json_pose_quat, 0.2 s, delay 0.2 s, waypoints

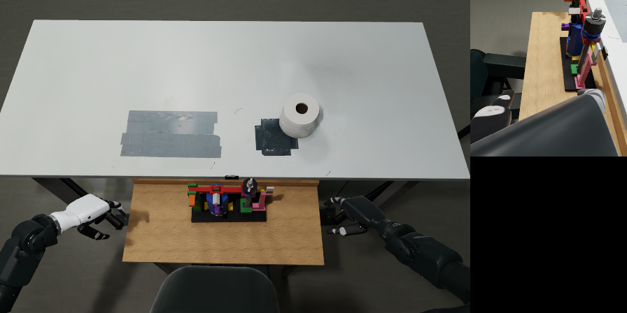R 368 -282 195, -2 82 -57, 100 3 1, 70, tips -15 66 196, -7 148 189, -19 101 133, -40 110 125, -61 122 120. L 324 311 175, -34 -70 -63, 90 -45 2, 63, tips 62 75 159, 54 170 157, 50 112 118, 72 114 107, 94 120 97. Camera 77 -37 1145, 44 2 -90, 5 -100 0
{"right": {"position": [0.368, -0.282, 0.195], "rotation": [0.330, -0.616, -0.639, -0.323], "gripper": 0.070, "thumb": [-0.015, 0.066, 0.196], "index": [-0.007, 0.148, 0.189], "middle": [-0.019, 0.101, 0.133], "ring": [-0.040, 0.110, 0.125], "little": [-0.061, 0.122, 0.120]}, "left": {"position": [0.324, 0.311, 0.175], "rotation": [0.233, 0.769, 0.472, -0.363], "gripper": 0.063, "thumb": [0.062, 0.075, 0.159], "index": [0.054, 0.170, 0.157], "middle": [0.050, 0.112, 0.118], "ring": [0.072, 0.114, 0.107], "little": [0.094, 0.120, 0.097]}}

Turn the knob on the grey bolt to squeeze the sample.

{"done": true}
